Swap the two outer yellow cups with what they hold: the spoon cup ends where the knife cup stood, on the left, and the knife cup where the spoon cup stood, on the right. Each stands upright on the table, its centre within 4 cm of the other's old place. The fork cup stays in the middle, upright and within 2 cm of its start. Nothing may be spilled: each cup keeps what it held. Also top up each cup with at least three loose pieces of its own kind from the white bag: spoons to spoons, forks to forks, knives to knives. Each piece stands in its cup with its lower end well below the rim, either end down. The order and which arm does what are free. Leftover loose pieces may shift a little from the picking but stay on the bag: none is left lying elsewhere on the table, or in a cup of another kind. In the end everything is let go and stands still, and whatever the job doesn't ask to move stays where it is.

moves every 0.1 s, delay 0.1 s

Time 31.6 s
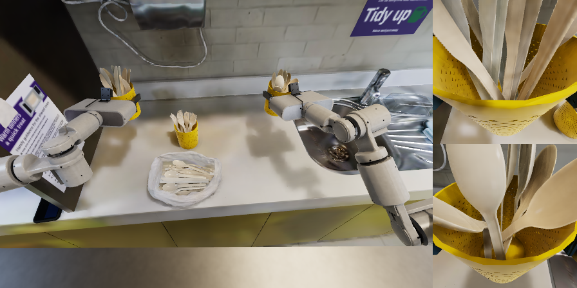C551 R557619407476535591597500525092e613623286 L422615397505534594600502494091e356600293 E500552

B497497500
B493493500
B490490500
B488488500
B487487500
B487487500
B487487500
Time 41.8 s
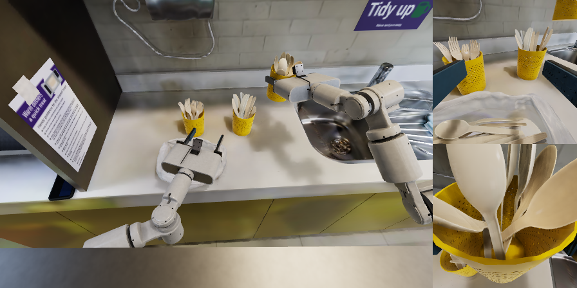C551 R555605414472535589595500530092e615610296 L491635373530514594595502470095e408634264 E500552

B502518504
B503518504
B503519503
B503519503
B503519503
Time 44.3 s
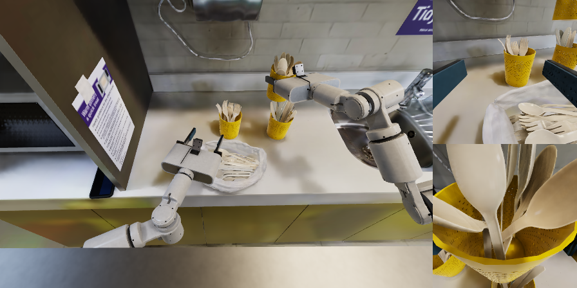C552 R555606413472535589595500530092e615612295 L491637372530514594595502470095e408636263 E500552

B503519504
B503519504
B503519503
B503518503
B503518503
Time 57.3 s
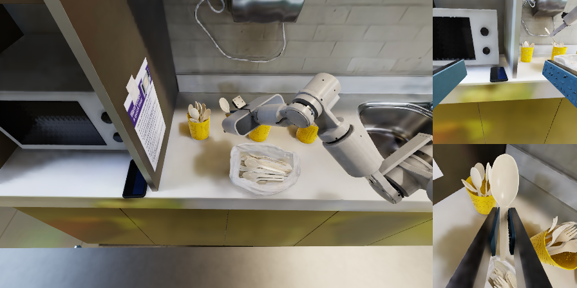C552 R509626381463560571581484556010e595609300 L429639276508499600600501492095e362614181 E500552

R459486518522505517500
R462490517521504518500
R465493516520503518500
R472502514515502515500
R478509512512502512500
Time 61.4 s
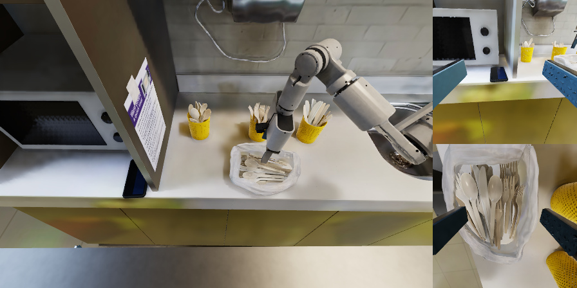C552 R542645355490600502516500599094e600585313 L429639276508499600600501492095e362614181 E500552

R508501498
R502501500
hold
hold
R497505494500499500495
R494509488500498501495
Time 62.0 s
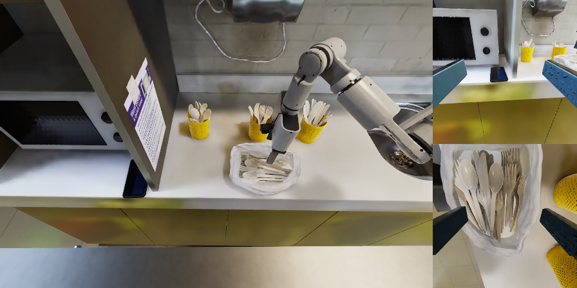C552 R545645354492600501515500599093e602585313 L429639276508499600600501492095e362614181 E500552

R490514481500497502489
R486518477500496502490
R490514482499497502492
R494509489500498501495
R497505495
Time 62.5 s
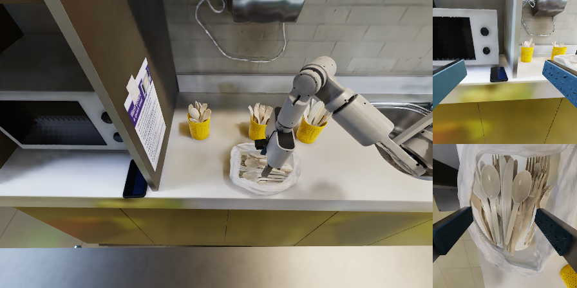C552 R540652344489599499509502600079e603592310 L429639276508499600600501492095e362614181 E500552

hold
hold
hold
R502502503500503499484
R504504505501505499484
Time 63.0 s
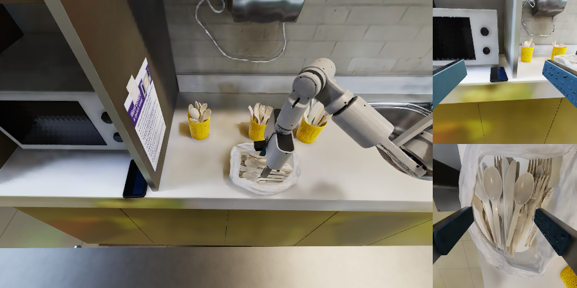C552 R539652344489599500509501600074e603593309 L429639276508499600600501492095e362614181 E500552

R505506506502506499474
R507507506503507498479
R507507506503507498469
R506507507502507498477
R505510505502505499478
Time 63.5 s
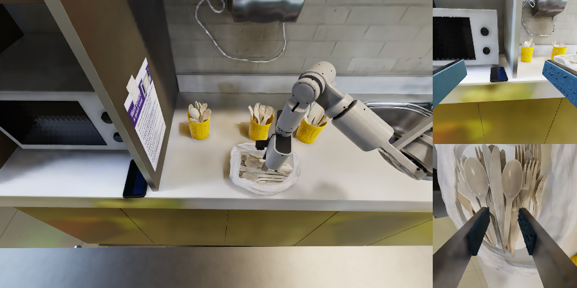C552 R542655347493600506522496598031e604594309 L429639276508499600600501492095e362614181 E500552

R503513504502504499487
R501513502500502499494
R500512501
R499509500
R500507500
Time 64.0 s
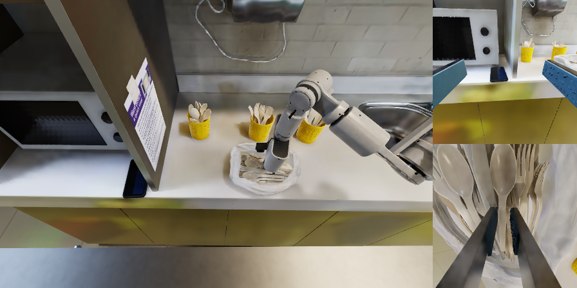C552 R544661349494600507527494596015e604596307 L429639276508499600600501492095e362614181 E500552

R500507500
R500507500
R500504500500500500494
R500501500500500500494
hold
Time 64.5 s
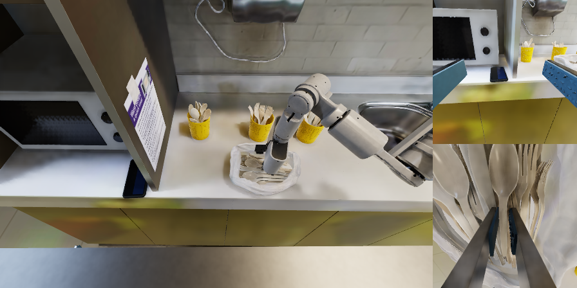C552 R544664349494600508527494596011e604598307 L429639276508499600600501492095e362614181 E500552

hold
R500494500
R500487500
R500481500
R500477500
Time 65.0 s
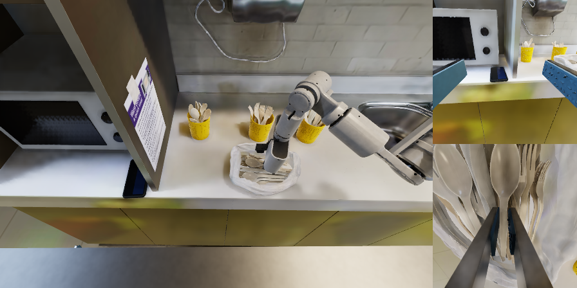C552 R544661349495600507527494596010e604596307 L429639276508499600600501492095e362614181 E500552

R500481500
R500486500
R500493500
hold
hold
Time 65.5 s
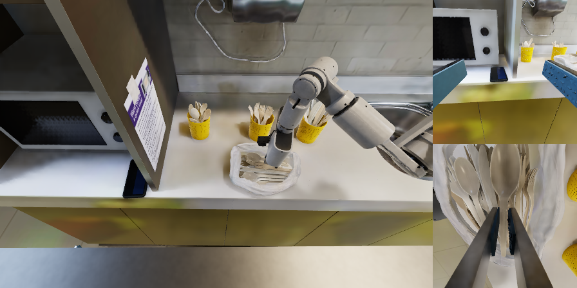C552 R544653349494600508527494596010e604593309 L429639276508499600600501492095e362614181 E500552

hold
R498493502503502503495
R496486504505504505495
R486481512510508510495
R475477520515512515495
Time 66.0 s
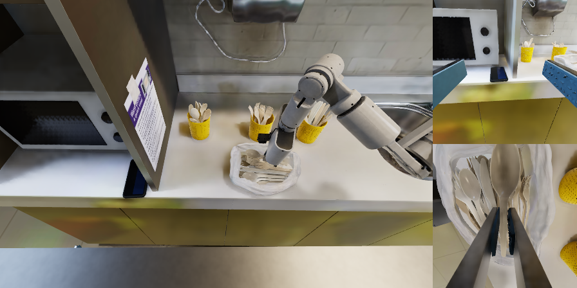C552 R541648350488598514532490594010e606594309 L429639276508499600600501492095e362614181 E500552

R468479525517513517495
R463481528518513517506
R461483528518513517500
R459483529519513518500
R459483529519512519500
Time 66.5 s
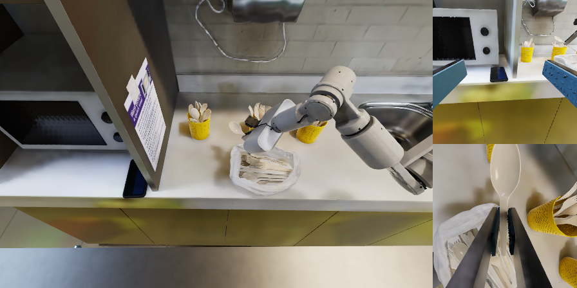C552 R523637365467580551561476576010e606603303 L429639276508499600600501492095e362614181 E500552

R459483527518512519500
R459483527518512519500
R459483526519511519500
R461484525518511519500
R461485525518511519500
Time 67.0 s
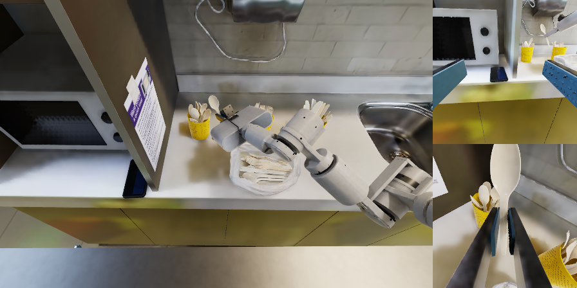C552 R500627381460541582585482550010e590619290 L429639276508499600600501492095e362614181 E500552

R466490522516510518500
R470494519515508517500
R480505515510506511500
R486516509506504506500
R494521505502502502500
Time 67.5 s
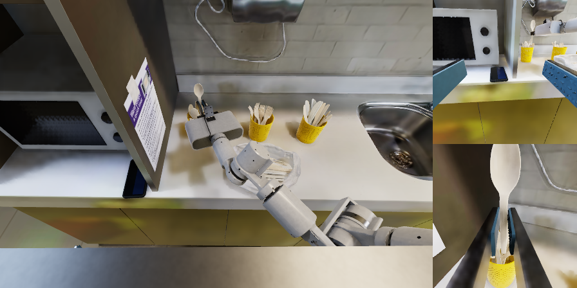C552 R486624392468507594595499532010e564624272 L429639276508499600600501492095e362614181 E500552

R496529500498500498500e503497507
R499530500497500498500e509497513
R500528501498500497500
R501522501498500499500
R501515501
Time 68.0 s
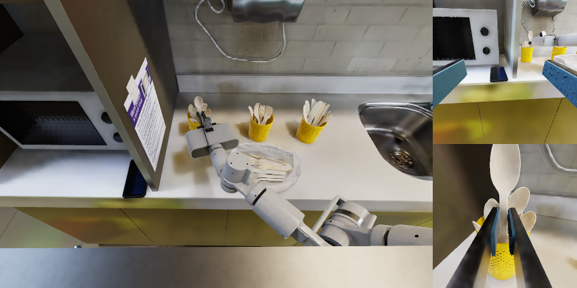C552 R484640393469510594595500531010e561622272 L429639276508499600600501492095e362614181 E500552

R500507500
Re504500505
Re504500505
hold
hold
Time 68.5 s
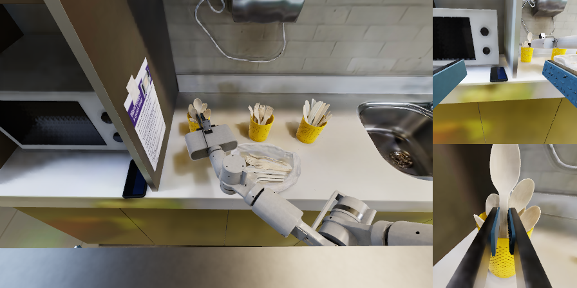C552 R483641393468510594595499532010e561621274 L429639276508499600600501492095e362614181 E500552

hold
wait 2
R500501500499500499514
R500502500499500499511
R503500492
R505498484
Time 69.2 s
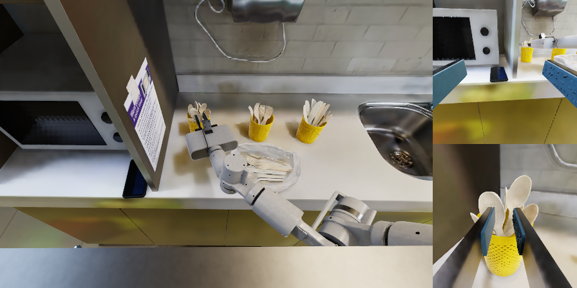C552 R484641392468511594595499532021e563622274 L429639276508499600600501492095e362614181 E500552

R513500474494497493500e538517500
R520501468488493485500e556513515
R526504467482491480511e558500531
R529506469479489477511e548486540
R531505475478488477518
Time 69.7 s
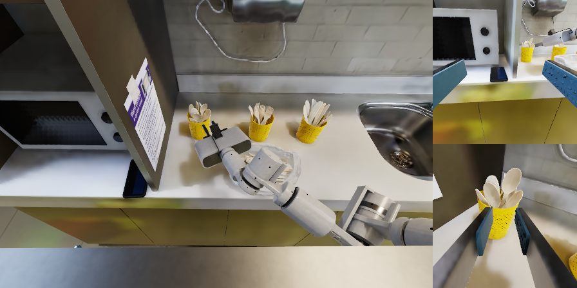C552 R494642379466535587590484541030e580625279 L429639276508499600600501492095e362614181 E500552

R530502480479489480514
R530501483480488482518
R530501484480486482513
R530501483480484483517
R529501483479483485512
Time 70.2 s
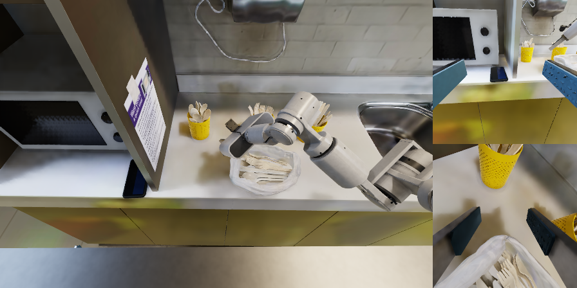C552 R512644369471577557568474569062e593609300 L429639276508499600600501492095e362614181 E500552

R530501483480481486517
R531499482481480487513
R533499481482479488515
R534499480483478489510
R534499481486482491500
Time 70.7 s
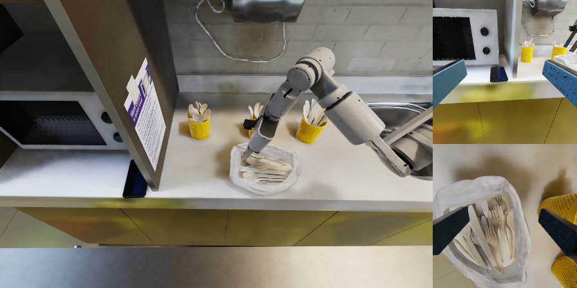C552 R531645360484597516533490594091e597592310 L429639276508499600600501492095e362614181 E500552

R532499483489485493500
R522500488493490496500
R513499492497495498500
R504499495499496500500
R498499498
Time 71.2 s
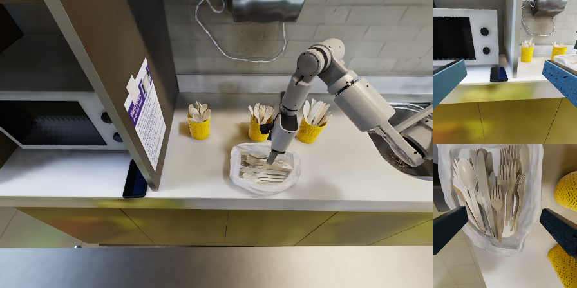C552 R546646354493600500517501599093e600586312 L429639276508499600600501492095e362614181 E500552

R497499499
R496499498
R496499498e497504499
R496499498
R497500498
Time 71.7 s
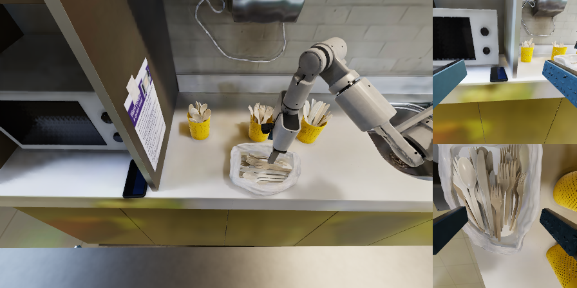C552 R546645354493600500516501599093e600586312 L429639276508499600600501492095e362614181 E500552

R499500499
hold
hold
hold
hold
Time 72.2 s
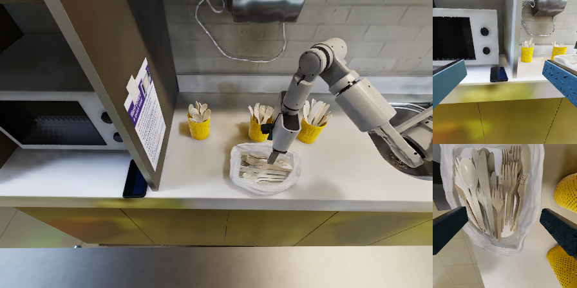C552 R546645354493600500515501599093e600587312 L429639276508499600600501492095e362614181 E500552

R496505495
R493509489500499501500
R489514482500497502487
R486518477501497503487
R489514482501498502491
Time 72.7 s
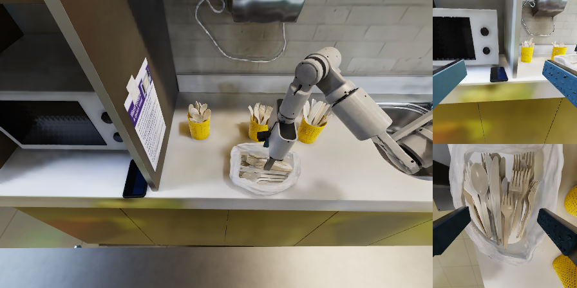C552 R541649348490600500511501599084e600591310 L429639276508499600600501492095e362614181 E500552

R494509489500498501495
R497504495
hold
hold
hold
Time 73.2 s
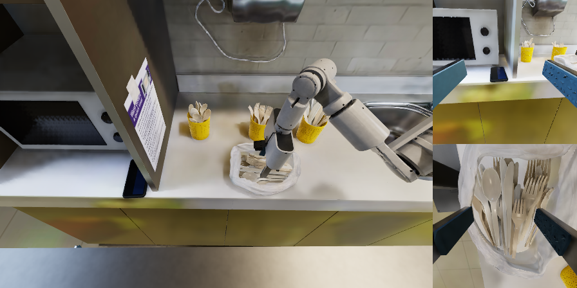C552 R539652344489599500509501600078e601595308 L429639276508499600600501492095e362614181 E500552

R501502498497499500484
R503504496495498499484
R503505495494497499474
R503505494493496499479
R504506494493496499469
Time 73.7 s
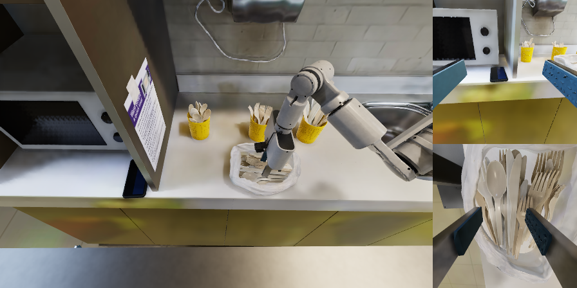C552 R540655342490599492506508599050e600595309 L429639276508499600600501492095e362614181 E500552

R504506495494496499477
R502509495495497499478
R501513496496498500487
R500513498498499500493
R500511498
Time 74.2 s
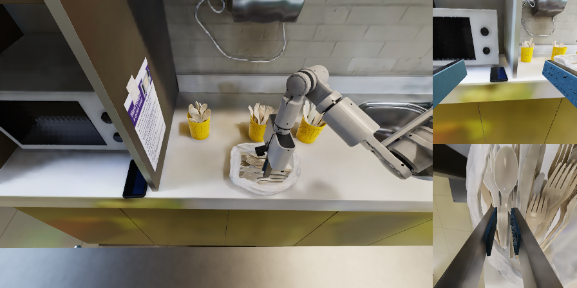C552 R542659339492598482500518598016e597594309 L429639276508499600600501492095e362614181 E500552

R500508499
R500507500
R500507500
R500506499
R499504499500500500495
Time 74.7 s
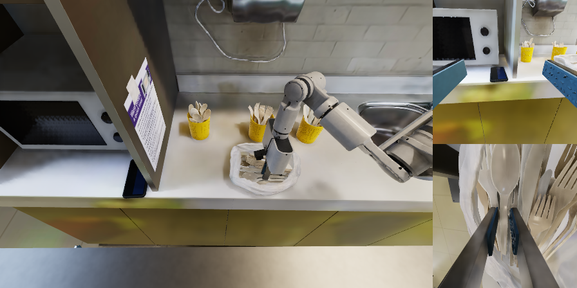C552 R542663339492598482500518598014e597596308 L429639276508499600600501492095e362614181 E500552

R500502500500500500495
hold
hold
R500493500
R500486500
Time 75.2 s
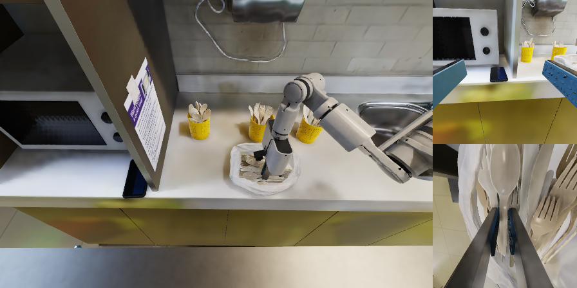C552 R542663339492598482500518598011e597596308 L429639276508499600600501492095e362614181 E500552

R500481500
R500478501
R500481501
R500486500
R500493500
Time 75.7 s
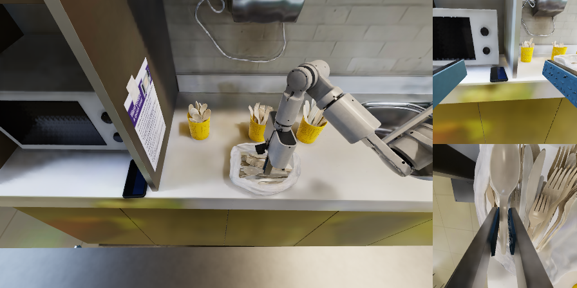C552 R542654339492598482500518598010e597592310 L429639276508499600600501492095e362614181 E500552

hold
hold
hold
R498494501502502502495
R497489503504505504495
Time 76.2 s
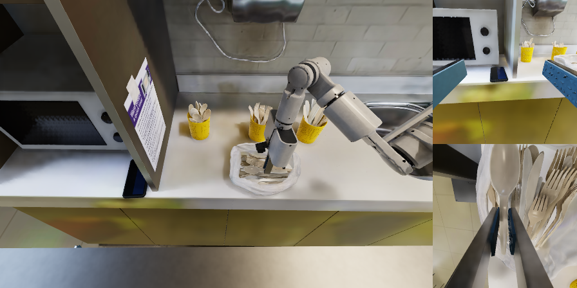C552 R541652339492598482500518598010e598592310 L429639276508499600600501492095e362614181 E500552

R489484510508511507495
R480481517512517510495
R473482522514519512495
R470484526515519512506
R467485528516519512500
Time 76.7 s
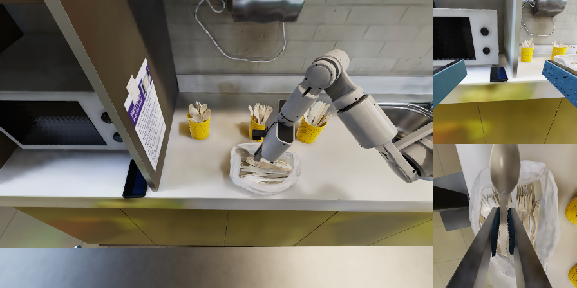C552 R531642347473596507527500596010e602597308 L429639276508499600600501492095e362614181 E500552

R466486528517519512500
R466486528518517513500
R466486529518517513500
R467486529518516514500
R466485528519515515500
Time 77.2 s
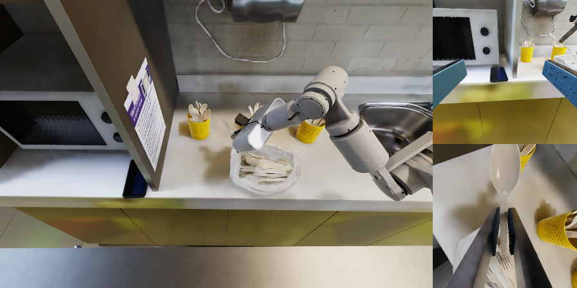C552 R513634364461578549561482577010e597607301 L429639276508499600600501492095e362614181 E500552

R467486528519514515500
R468486527519513516500
R470486526518512517500
R471487526518511518500
R473490526517511519500
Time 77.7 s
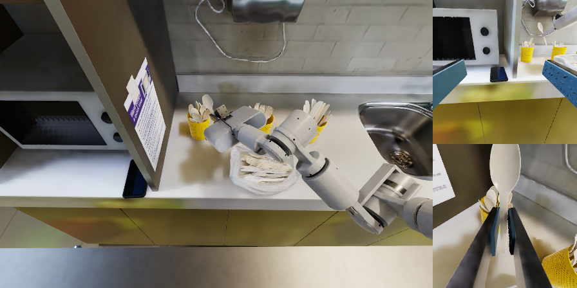C552 R496625380460541582585483550010e584620287 L429639276508499600600501492095e362614181 E500552

R475493524516510518500
R481500520514508515500
R485506515511506512500
R491517508505504506500
R494525501501501501506e491496498
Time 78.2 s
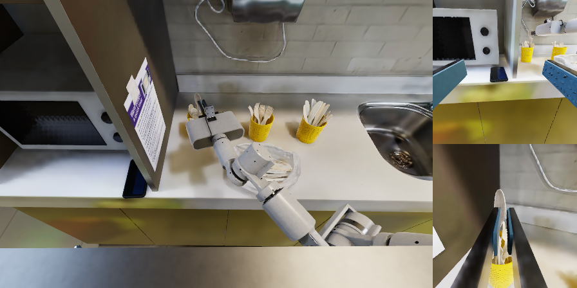C552 R485624391467507594594500533007e562625269 L429639276508499600600501492095e362614181 E500552

R499528501e505498509
R500500500500500500506
R500500500
R500509500500500502506
R500504500
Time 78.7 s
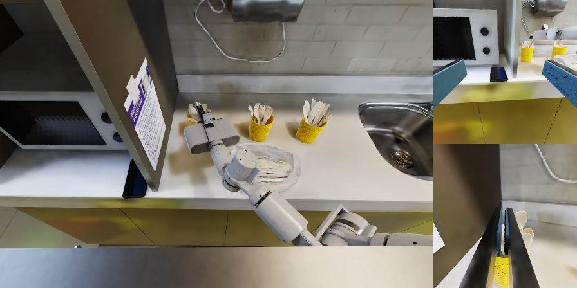C552 R484631391467506594595503532002e560624268 L429639276508499600600501492095e362614181 E500552

R500501500500500499506
hold
hold
hold
hold
